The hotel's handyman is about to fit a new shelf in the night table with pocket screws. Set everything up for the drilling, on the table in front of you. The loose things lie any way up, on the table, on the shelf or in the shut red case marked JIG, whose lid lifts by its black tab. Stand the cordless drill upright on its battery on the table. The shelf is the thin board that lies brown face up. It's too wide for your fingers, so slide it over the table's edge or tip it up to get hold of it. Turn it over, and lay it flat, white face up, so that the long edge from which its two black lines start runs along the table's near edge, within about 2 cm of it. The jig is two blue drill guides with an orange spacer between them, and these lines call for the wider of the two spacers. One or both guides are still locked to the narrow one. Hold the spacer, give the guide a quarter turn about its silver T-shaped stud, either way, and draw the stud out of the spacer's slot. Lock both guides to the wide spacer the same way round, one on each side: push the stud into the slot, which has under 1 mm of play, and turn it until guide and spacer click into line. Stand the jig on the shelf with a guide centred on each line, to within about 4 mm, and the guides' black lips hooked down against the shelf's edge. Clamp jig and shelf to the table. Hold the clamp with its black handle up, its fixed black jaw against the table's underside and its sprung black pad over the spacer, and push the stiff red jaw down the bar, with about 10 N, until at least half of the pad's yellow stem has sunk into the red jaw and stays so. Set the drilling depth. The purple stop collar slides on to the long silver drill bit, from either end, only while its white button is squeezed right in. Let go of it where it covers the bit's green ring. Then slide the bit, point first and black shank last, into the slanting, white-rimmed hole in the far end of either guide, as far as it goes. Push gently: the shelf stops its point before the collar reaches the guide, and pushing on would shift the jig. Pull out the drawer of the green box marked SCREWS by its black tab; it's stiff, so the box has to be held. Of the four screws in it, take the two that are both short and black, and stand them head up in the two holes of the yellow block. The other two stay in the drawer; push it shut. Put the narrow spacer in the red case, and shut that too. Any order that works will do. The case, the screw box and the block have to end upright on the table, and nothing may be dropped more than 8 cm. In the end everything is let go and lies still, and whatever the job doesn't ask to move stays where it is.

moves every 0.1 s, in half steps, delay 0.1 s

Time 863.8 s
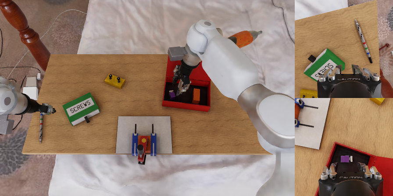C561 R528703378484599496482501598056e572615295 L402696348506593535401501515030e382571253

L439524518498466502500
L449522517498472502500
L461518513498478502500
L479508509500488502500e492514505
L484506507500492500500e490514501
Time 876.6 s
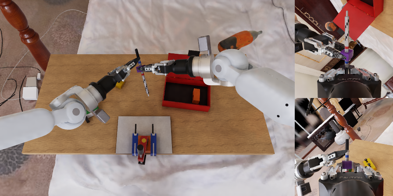C561 R491659373411538525544560567030e603604278 L490653379567502574448573544010e379605274

R500500500498500500525
R500500500500500500519
R500502500500500500505
hold
hold
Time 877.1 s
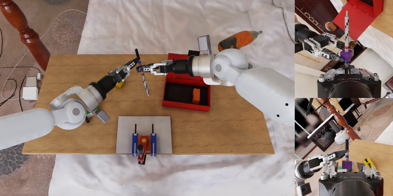C561 R491659373411538525544560566054e604604277 L490653379567502574448573544010e379605274

hold
R526486496
R552470493
R558468496
R539486487501500492460 L497528492492504505492
R524498476505496484460 L495558484485506509492
R520496473507494482460 L489570485481506511492e489514491
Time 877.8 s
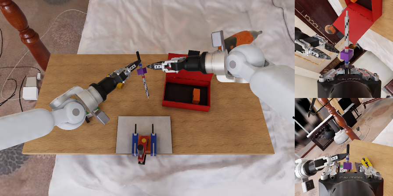C561 R500654371412541525546558568033e607600273 L491657377569507572448574542010e379605274

R515498483503496490477e499462486 L491542491488504507492e489514493
R511514481503496488492e493462490 L491540493488502505492
R508532475507494480500 L495558484483506509492
R504530470508494477500 L491570483481506511492
R503520478505496486500 L491544493488502507492
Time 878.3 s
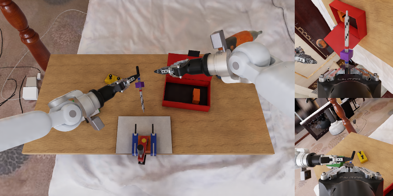C561 R504657365419554524551545573000e607592269 L489674372571525566443576533010e378607273

R507524478503494486500e493472492 L495544490488504507492e498510502
R514538477507494480500e491468491 L497560484483506509492e500512504
R512542471508494477500 L491570485481506509492
R507528478505496486500 L493542492488504507492
R510530477505496486500 L495546490486504507492
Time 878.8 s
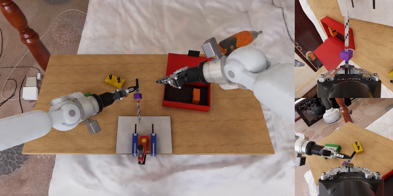C561 R505664359426564523553533578000e606586267 L488687369572538558439575526010e379609275

R520542477507494482500e493476490 L495562482483506509492
R520548469507492480500e491474491 L491572483481506511492
R515536479505496484500 L493548490486502507492e505514508
R514540477505496484500 L498516500e498512500
R524554472509494479500
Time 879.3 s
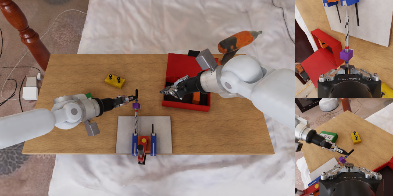C561 R510673355436573525554519582000e605583266 L487699365571549550435574518010e380610277

R524558466509492479500
R514536477503496488500
R513528485501498492500
R515532489503498490500e494490500
R515534485503498492500e492490501
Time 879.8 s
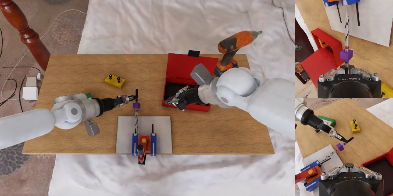C561 R514684350445579527553508585000e605582265 L487699366571549550435574519010e380610277

R511528487503496492500
R511524489502498494500
R507518491502498496500
R507518491500498496500
R508518493500500496500
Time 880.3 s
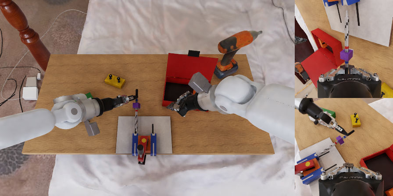C561 R516688348448581527551504586000e604581265 L487699366571549550435574519010e380610277

R508518493502500494500
R505518492
R503512492
R504506496
R502504498
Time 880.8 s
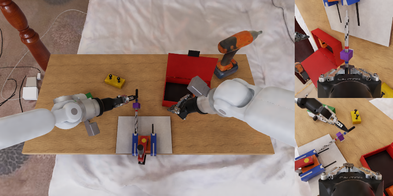C561 R517691347450582528551502586000e604581266 L487699366571549551435574519010e380610277

R502504498
R504504498
R502504498
R502502500
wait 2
L498502494
L493504488
L497504482
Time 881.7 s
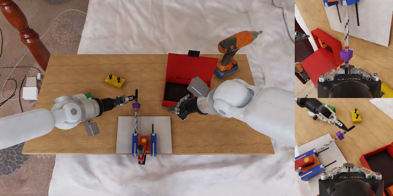C561 R517691347450582528551502586000e604581266 L486699365571549551435574519010e380610276

L499504482
L503504482
L501504484
L501502488
L501502488
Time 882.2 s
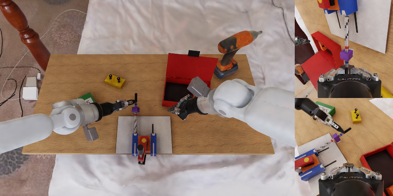C561 R517691347450582528551502586000e604581266 L486701361571549550435574518010e378611274

L501502488
L501502488
L502500494
hold
hold
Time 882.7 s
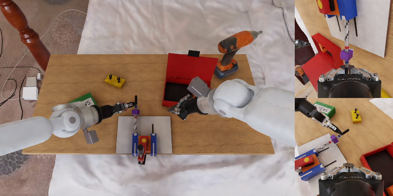C561 R517691347450582528551502586000e604580265 L486701359571549550435574518010e377611274

hold
R507478518500502500509 L500500496500502502509
R515454537 L499500492
R519440551500506502500 L501500490
R511458537 L501502492
R511462537 L499502492
R513456543500504502500 L499502492
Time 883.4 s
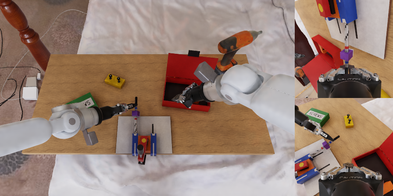C561 R521682355450582527553504585000e603578265 L486701357571550550435574519010e377610273

R520446559502506502500 L499502490
R513464539 L501500492
R513468543502504502500 L499502488
R517464551502504502500e477486512 L501504482
R522458563502506502500e473486514 L501506478
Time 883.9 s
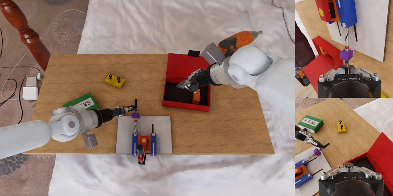C561 R526673366449581530556505583000e600577266 L486702354571550550435573519010e376611272

R517470543 L501504484
R519474543502504502500 L501504484
R521474551502504504500 L501506482
R526466564504506504500 L501506478
R517476543e477496516 L499506484
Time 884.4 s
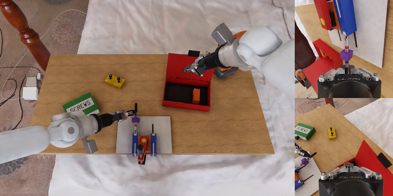C561 R532665379449579533559505580000e596577270 L486703350571550550435573519010e374611270

R515478543e475500518 L501506484e491512489
R524476555502502502500 L501506480
R531470570504506504500 L500506476
R517480547504504504500 L501504484
R515486547506502504500 L501504490
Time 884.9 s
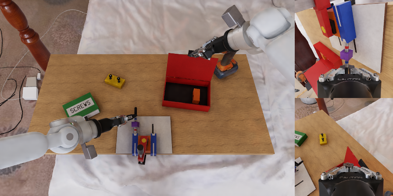C561 R538660391448577536561504579000e591580276 L486704346571550550435573519010e373613268

R520488557506502504500 L501504492
R529486568508504503500 L501504492
R517488547506502504500 L499504492
R515514541506500504500 L499504492
R515534547506500504500 L501504492
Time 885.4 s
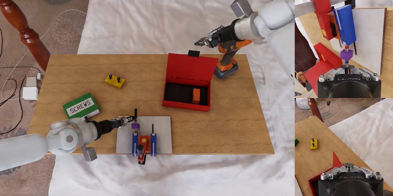C561 R543658404445573541562502579000e588588282 L486704345571550550435573519010e372613267

R517544543504500504500 L501504492
R508544526 L500504494
R501548514 L500504496
R490526475 L500504496500500500525
R482500443e561462452 L502504496500500500525
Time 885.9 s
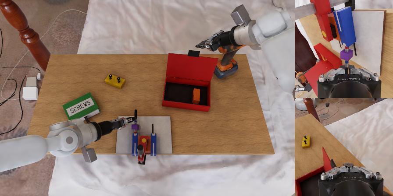C561 R546671407445572542562502578000e588595284 L486704344571550550435573519017e372613267

R482484447e555466454 L502502496498500498517
R476490441
R475498430
R475500433
R477506433
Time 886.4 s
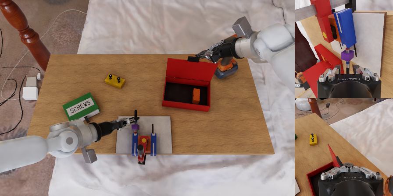C561 R544669393445571543562501578000e600589273 L487705344571550550435574519034e372613267

R481512429
R486514437e543500459
R484520439e541510461 L485492491
R482524437 L473484482
R482524443 L477480484
